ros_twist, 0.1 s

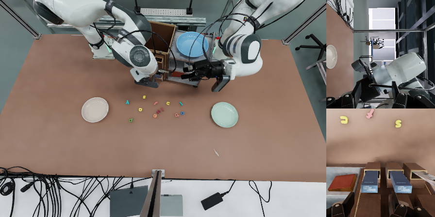R 379 -31 266, -43 7 -90, -19 -98 2, 67. L 496 120 430, 17 -99 1, 1 1 100, 56. Camera 837 26 930, -32 0 -95, -2 100 1

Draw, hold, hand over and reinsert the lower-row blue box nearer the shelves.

right_twist: {linear: {x: -0.009, y: 0.005, z: -0.008}, angular: {x: 0.00, y: 0.00, z: 0.00}}
right_gripper: {position: 0.068}
left_twist: {linear: {x: 0.000, y: 0.000, z: 0.000}, angular: {x: 0.00, y: 0.00, z: 0.00}}
left_gripper: {position: 0.056}
